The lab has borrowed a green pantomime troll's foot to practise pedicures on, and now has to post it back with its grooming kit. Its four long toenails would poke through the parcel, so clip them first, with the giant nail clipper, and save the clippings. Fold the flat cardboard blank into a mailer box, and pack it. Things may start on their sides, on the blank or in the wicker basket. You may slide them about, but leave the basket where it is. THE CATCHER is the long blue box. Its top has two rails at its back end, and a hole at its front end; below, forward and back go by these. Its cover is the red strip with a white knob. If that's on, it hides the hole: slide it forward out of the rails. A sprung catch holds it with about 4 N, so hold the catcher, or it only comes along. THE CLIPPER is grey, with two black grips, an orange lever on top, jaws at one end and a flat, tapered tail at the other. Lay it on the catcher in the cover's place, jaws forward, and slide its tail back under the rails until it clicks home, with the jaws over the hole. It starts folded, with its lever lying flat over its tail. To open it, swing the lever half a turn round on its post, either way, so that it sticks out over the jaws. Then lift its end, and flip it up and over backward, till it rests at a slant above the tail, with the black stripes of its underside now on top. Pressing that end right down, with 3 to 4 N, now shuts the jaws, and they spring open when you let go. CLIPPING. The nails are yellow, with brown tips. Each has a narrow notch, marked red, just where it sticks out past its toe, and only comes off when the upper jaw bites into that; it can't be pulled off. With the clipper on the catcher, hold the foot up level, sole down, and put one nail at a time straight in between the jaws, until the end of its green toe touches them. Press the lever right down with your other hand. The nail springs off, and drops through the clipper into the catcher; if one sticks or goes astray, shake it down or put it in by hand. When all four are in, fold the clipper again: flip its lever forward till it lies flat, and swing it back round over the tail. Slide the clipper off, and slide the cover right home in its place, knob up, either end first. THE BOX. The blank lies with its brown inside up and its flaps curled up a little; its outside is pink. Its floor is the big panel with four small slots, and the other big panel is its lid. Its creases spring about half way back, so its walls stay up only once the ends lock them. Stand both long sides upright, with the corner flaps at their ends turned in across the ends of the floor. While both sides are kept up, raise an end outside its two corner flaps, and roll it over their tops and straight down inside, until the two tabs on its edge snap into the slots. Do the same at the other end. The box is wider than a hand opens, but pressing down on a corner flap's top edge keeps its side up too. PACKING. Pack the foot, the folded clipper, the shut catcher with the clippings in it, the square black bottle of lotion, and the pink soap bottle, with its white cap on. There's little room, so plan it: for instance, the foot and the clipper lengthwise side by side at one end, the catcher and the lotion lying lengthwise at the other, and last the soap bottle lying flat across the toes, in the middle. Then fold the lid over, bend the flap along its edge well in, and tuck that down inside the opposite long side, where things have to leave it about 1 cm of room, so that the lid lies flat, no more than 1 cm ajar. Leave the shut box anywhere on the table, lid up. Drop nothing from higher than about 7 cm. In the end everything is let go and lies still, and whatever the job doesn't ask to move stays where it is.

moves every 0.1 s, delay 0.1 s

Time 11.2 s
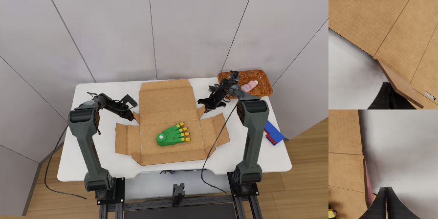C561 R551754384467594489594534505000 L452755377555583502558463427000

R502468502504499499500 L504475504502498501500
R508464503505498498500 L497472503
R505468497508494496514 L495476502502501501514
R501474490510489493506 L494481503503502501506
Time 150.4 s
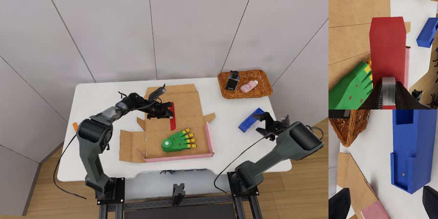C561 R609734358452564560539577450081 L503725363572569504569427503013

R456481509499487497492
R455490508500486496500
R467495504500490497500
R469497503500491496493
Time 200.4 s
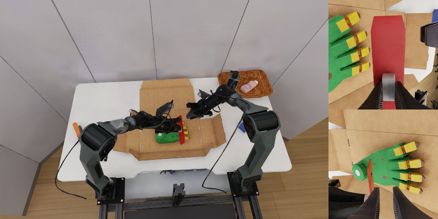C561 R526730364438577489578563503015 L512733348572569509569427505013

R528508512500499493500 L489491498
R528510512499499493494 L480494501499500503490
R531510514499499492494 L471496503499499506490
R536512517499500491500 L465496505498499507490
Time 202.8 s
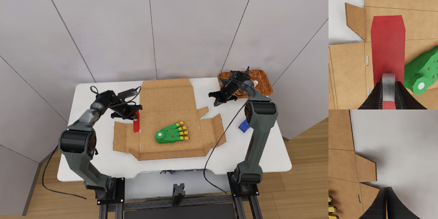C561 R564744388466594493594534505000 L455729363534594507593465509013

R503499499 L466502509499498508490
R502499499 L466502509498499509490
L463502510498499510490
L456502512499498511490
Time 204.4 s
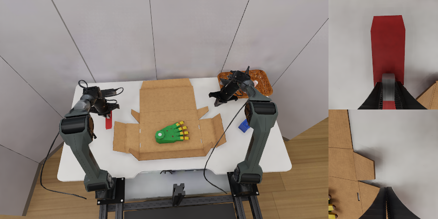C561 R565744388467594492594534505000 L416745374502600502599498514013

L490528502501500503490
L492521501
L493517500
L494515500
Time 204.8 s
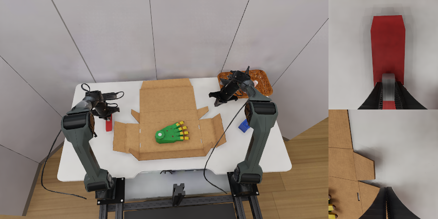C561 R565744388467594492594534505000 L414753375500600501599500513013

L495514500
L495513499
L495510499
L495510499
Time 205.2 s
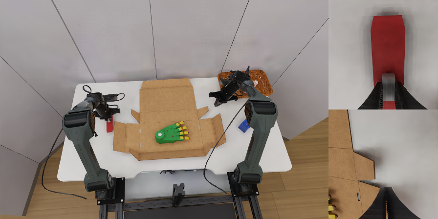C561 R565744388467594492594534505000 L414757375500600502599500513013

L495510499
L495511498
L495508498
L495505499
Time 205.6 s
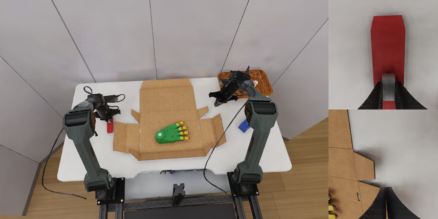C561 R565744388467594492594534505000 L414760375500600502599500513013

L495504498
L495504498
L495504498
L495504498
L495504498
L495504498
L496504498
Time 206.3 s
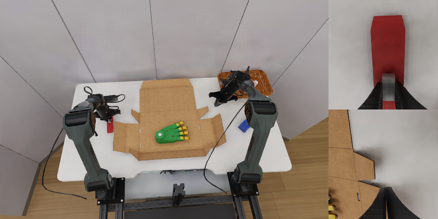C561 R565744388467594492594534505000 L414760375499600503599500513013

L498503497
L499503497
L499503497
L499503496
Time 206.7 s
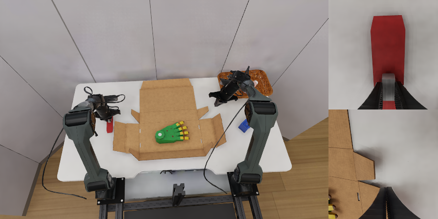C561 R565744388467594492594534505000 L413760376499600504599501513013

L499502496
L499502497
R500509500 L499503496499499500524
R501517500 L499503496499499500524
R501529500 L499502497499499500517
R502538502
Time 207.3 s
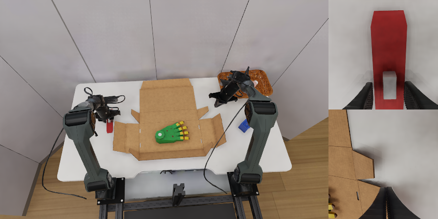C561 R565745387467594491594534505000 L413761375499600502599501513035

R501541502 L499490500
R499540502 L499481500
R489527503 L501471500500501500500
R479516503 L502464501500503500500
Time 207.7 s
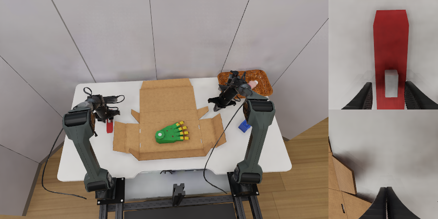C561 R566757386468594490594533505000 L413759374499600502599501513036

R473507503 L507467504501510501506
R467503502 L513472505500516501506
R468497501 L518480506500521501507
R471491500 L520484506500524501505
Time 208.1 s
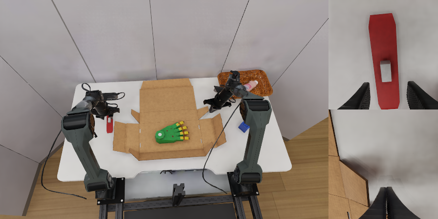C561 R559759386468594490594533506000 L415752375499600502600501503042

R474487500 L520486506500525501507
R474486500 L520486506500525501505
R474487500 L520487505500524500507
R473488499 L520488504500524500505
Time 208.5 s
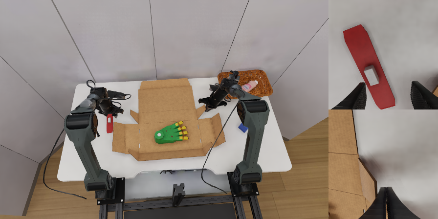C561 R552755386468594492595532505000 L421749377499600502597502476051

R483484498 L521488504500525500507
R493478499 L521488503499525501505
R502474498 L522489503499525501507
R506472498502498499500 L522490502499524500505
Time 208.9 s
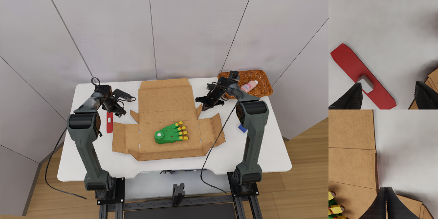C561 R548749385467594492594533504000 L426747379499600502587502451060

R501477491505493497514 L521491501499524500507
R497483486507489494506 L521491501499524500505
R491491478509484492500 L522490500499525500507
R484497475511481491500 L523490500499525500506
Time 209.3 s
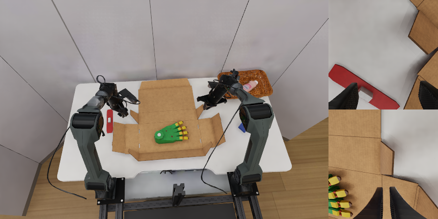C561 R549741381471596493595529512005 L432745379499600501570502429069

R482499475513480490507 L523490499499525500507
R482499476514480490507 L522491499498524500505
R482498477515480490506 L522491498498524500507
R482498477515480491500 L522491497498524500505
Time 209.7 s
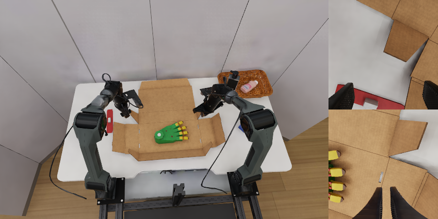C561 R545740370483599499592516536009 L439743380499600501548501412078

R481498478514480491500 L523491496499524500507
R481498478514481491500 L523491496499525500505
R481497477514481491506 L522490496499524500507
R481497477514481491506 L521490496498523500505
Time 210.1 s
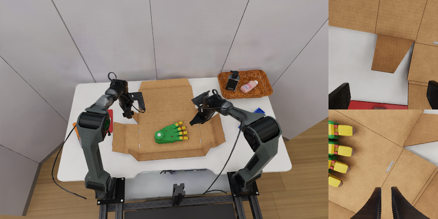C561 R540739360493599510582500557012 L445741380499600500523501403087

R480497477514480491506 L515492497498515500500
R479497477514480492500 L509495497499508500500
R479497476513481492505 L504496498
R479497476513481492500 L503496498
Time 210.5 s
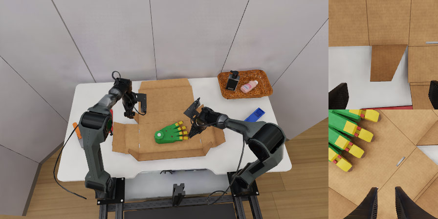C561 R535738351500597524566482573020 L449740379498600500507500400090

R479496475513481492505 L503496498
R479496474513480492500 L503496498
R481497473512481491505 L503496498
R482497473512481491500 L503496498
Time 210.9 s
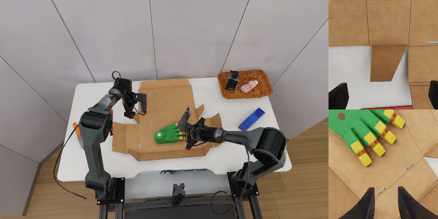C561 R529737342502592538546466582026 L449740379498600500507500400090

R483497472512481490505 L502497498
R484497472512481490500 L502497499
R484498472512481490500 L501497500
R484500471512482489500 L501497501
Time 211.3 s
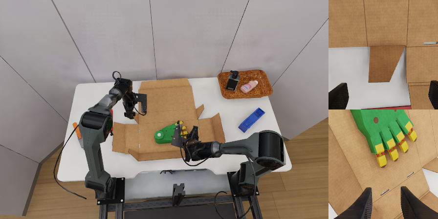C561 R523735332500586551523451584032 L450740379498600499506499400090

R486506471511483489505 L501497501
R488509472511484489505 L501497501
R493508481507489492500 L501497501
R496512486505493495512 L501497500
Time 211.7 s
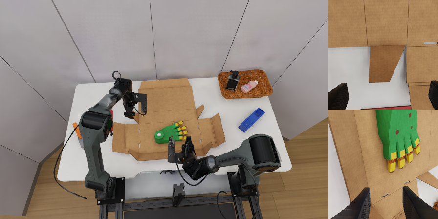C561 R518736323497580560502440580036 L450740379498600499506499400090

R498515489503496496512 L501498500
R499517489503497497505 L501498500
R500514491502498498500 L501498500
R500513493501498498507 L501498500
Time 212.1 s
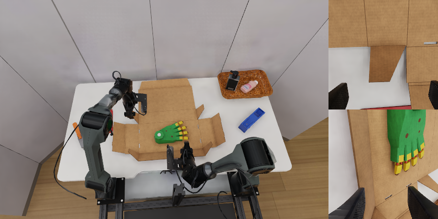C561 R518739319497577563497437577047 L450739379498600499506499400090

R500513494500499498507 L501498500
R499513494
R499513493
R499514493
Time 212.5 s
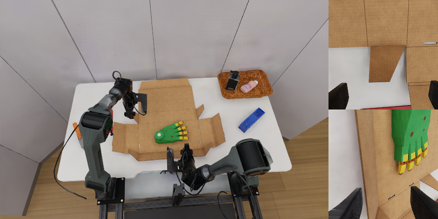C561 R518742318498577564496436577054 L450739379498600499506499400090

R499514492
R499511494
R499508495
R499506496
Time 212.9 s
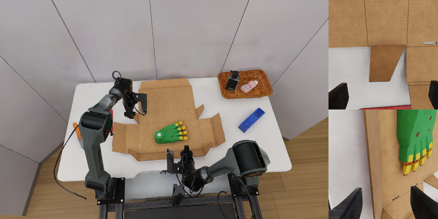C561 R518744317498577564497436577054 L450739379498600499506499400090

R499506496
R499506496
R499506496
R499506496
R500504497
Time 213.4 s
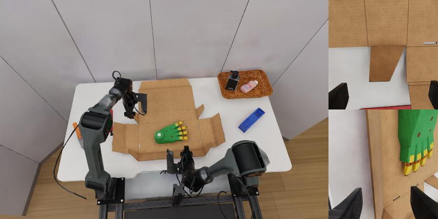C561 R518745317498577564496436577054 L450739379498600499506499400090

R500502499
hold
hold
R500506505 L499501500
R499511509 L499502500
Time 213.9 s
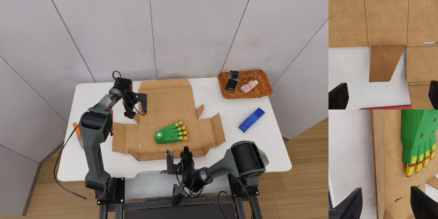C561 R518746316498577564495436577054 L450739379498600499506499400090

R498516515500499500500 L499502500
R498519519 L498503499
R499517518500500501487 L497504499
R499513516500500501487 L497505499
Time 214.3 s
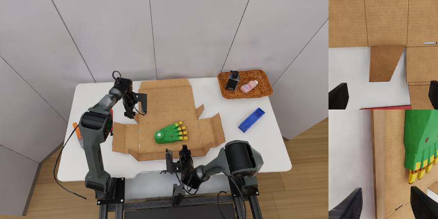C561 R517751320497577564493436577051 L450739379498600499506499400090

R500509509500500501473 L497505499
R501507503500500500479 L496505500500499500500
R501506498500501500470 L496505500
R501505497500501500478 L496506500
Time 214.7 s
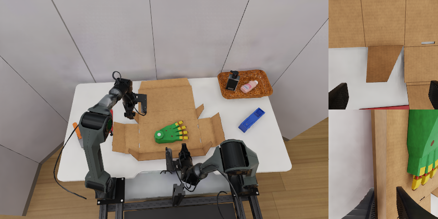C561 R516754323496577563493437577015 L450739378498600498506499400090

R501502499501501500493 L497506500
R501502499 L497505500
R501501501495501500500 L497504501
R501500502489501500500 L497504501
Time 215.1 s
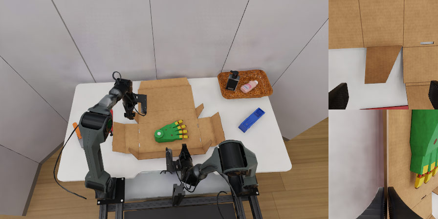C561 R517755323496577564494436576003 L449740378498600498506498400090

R500499503483500499497 L498504501
R499499504479500499497 L497504501
R499500505477500499497 L497504501
R499501506476500500498 L497504501
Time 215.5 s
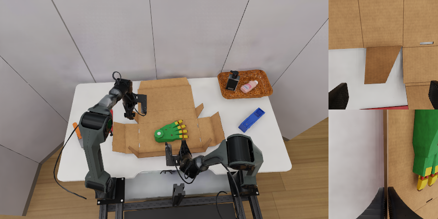C561 R517753325497586551493449585003 L449740378498600498506498400090

R499502506475500500498 L498504501
R500504506475500499498 L498504501
R500506506475500499498 L498503500
R501508506475500500498 L498503500
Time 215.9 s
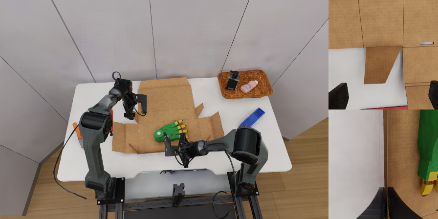C561 R516752327499596528492472596003 L449740378498600498506498400090

R501511505477500500498 L498503500
R501514503480500499498 L498503500
R501515500485500499498 L499503501
R501518497490500499498 L499503501
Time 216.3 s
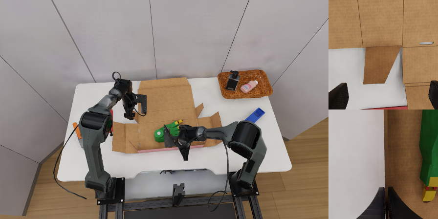C561 R516751330500600507492493599003 L449740378498600498506498400090

R501522496494500499498 L499502501
R501524496495500498498 L498502501
R501524496496501499498 L498502501
R500522495496500499498 L498502501
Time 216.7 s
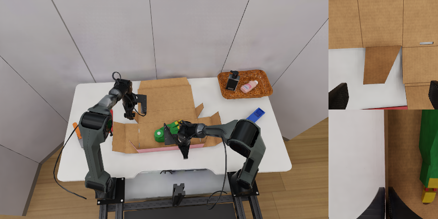C561 R516751331499600504492496600003 L449740378498600498506498400090

R500522495496500499498 L499502501
R500522495497500499498 L499502501
R500522495497500499498 L499502500
R500522495497500499498 L499502500
R500522495497501499498 L499502500
R501522496496501499498 L499502500
R501522496496501499498 L499502500
R500522495497500499498 L499502500
R500522495497500499498
R500522495497501499498
R501522496497501499498
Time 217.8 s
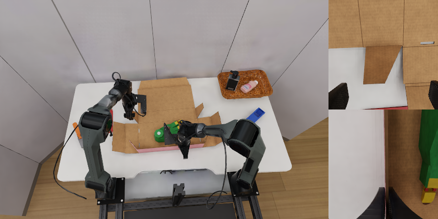C561 R516751331499600503492497600003 L449741378498600498507499400090

R501522496497501499498
R501522496497501499498 L500509502500499500500
R500522495497501499498 L499518504
R500522495497501499498 L499527503
R501522496497501499498 L499533500
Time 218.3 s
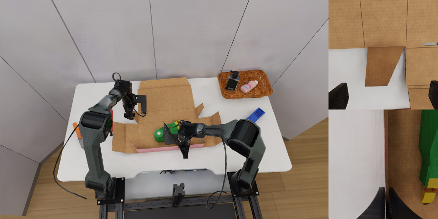C561 R516751331499600503492497600003 L449743379498600499507500400090

R501522496497500499498 L500528494
R501522496497500499498 L501522490
R501522496497501499498 L501512485
R501522495496501499498 L502506481
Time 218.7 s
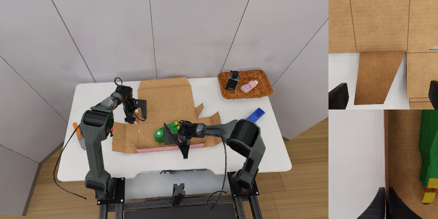C561 R516751331499600503492497600003 L448752376498600498507499400090

R500522495497501499498 L503499479
R500522495497500499498 L504495477
R500522495497501499498 L503492472
R501522496497501499498 L503492468496500501500
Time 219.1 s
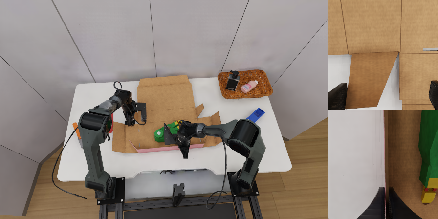C561 R516751331499600503492497600003 L448751374500600504508504400091

R501522496497501499498 L502494465494500501500
R501522496497501499498 L502496464493500501500
R501522495497501499498 L502497462492500502500
R501522495497501499498 L502498461490500502500
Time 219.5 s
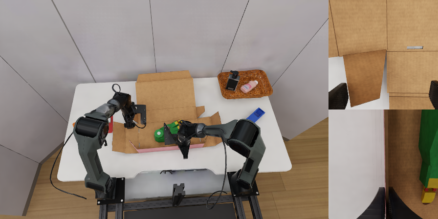C561 R516751331499600503492497600003 L449746368500600506508506401091

R501522496497501499498 L502501461488500502500
R501522496497501499498 L502502460487500502500
R501522496497500499498 L502504459486500502500
R501522495497500499498 L501506458486500502500
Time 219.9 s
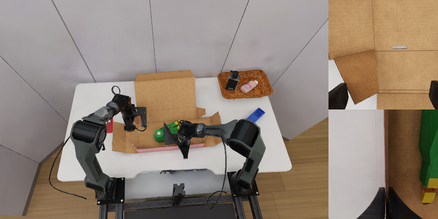C561 R516751331499600503492497600003 L450743363501600505508505400091

R500522495497501499498 L501508459487500502500
R500522496497501499498 L501509461487500502500
R501522496497501499498 L501510462488500502500
R501522496497501499498 L500511462489500503500
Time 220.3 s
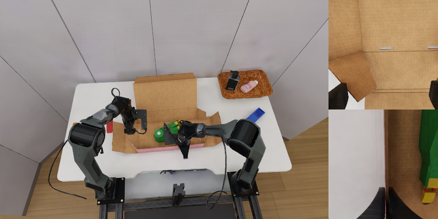C561 R516751331499600503492497600003 L451742358502600502508502400091

R501522496497501499498 L500511464490500503500
R501522495497501499498 L500511466491500502500
R501519495496500499498 L499512470493500502500
R501516495496501499498 L499512474495500502500
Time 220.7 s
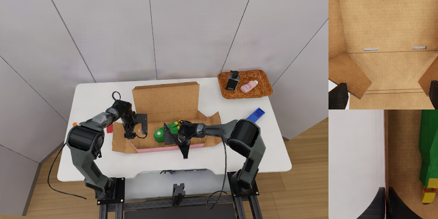C561 R516751331499600503492497600003 L452743351501600499507499400091

R501514495497501499498 L499511481499499502500
R500511495497500499498 L499509486502499502500
R501510495496501499498 L499507490
R502509495496501498498 L498506492
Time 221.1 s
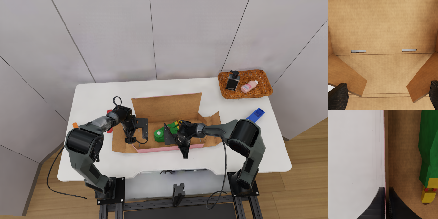C561 R516751331499600503492497600003 L452745347501600501509501400091

R502509495496501498498 L498504493498501502500
R502509495496501498498 L498504493498501502500
R502509495496501498498 L498504493498501502500
R502509495496501498498 L498504493498501503500
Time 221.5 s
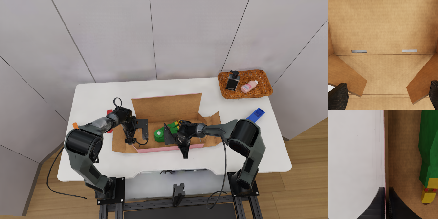C561 R516751331499600503492497600003 L452745347501600502509502400091

R502510495496501498498 L498504493497501503500
R502509495496501498498 L497504493497501502500
R502509495496501498498 L497504493497501502500
R502509495497501498498 L497504493497501502500
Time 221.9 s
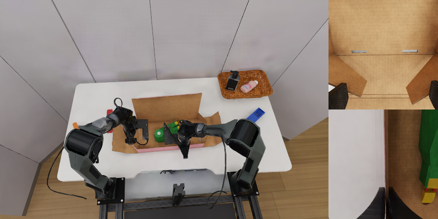C561 R516751331499600503492497600003 L452745347501600502509502400091

R502509495497501498498 L497504494497500502500
R502510494497501498498 L497504494497501502500
R502509494497500498498 L497504493497501502500
R502509495497500498498 L497504493497501502500
R502510495497500498498 L497504494497500502500
R502509494497501498498 L497504494497500502500
R502509494497501498498 L497504493497501502500
R502510495497501498498 L497504493497501502500
R502510495497500498498 L497504494497501502500
R502509494497500498498 L497504494497501502500
R502509494497500498498 L497504493497501502500
R502510495497501498498 L497504493497500502500
R502509494497501498498 L497504494497500502500
R502509494497501498498 L497504494497501502500
R502510494497500498498 L497504493497501502500
R502509495497500498498 L497504493497501502500
R502509494497500498498 L497504494497500502500
R502508494497501498498 L497506493497501502500
R502506495497501498498 L496508492496501503500
R502504495497500498498 L496509491495501503500
R502503494497500498498 L496510490495501503500
R501503495497501499514 L496510490495501503500
R501503495497501499514 L496510491495501503500
R501503495497501499510 L496510491495501503500
R500501497 L496510491495501503500
R500500497 L496510491495501503500
